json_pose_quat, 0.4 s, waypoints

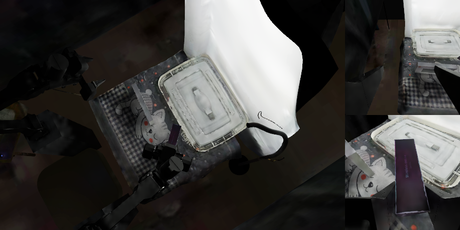R 451 -111 104, 55 48 -68, 64 -77 -3, 32. L 358 245 277, 77 -1 -64, -1 -100 0, 86. Camera 413 -182 1284, 9 14 -99, 85 -52 0
{"right": {"position": [0.451, -0.111, 0.104], "rotation": [0.147, -0.863, -0.307, -0.373], "gripper": 0.032}, "left": {"position": [0.358, 0.245, 0.277], "rotation": [0.001, 0.905, -0.004, 0.426], "gripper": 0.086}}

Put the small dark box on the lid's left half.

{"right": {"position": [0.573, -0.015, 0.103], "rotation": [0.109, -0.886, -0.240, -0.382], "gripper": 0.000}}
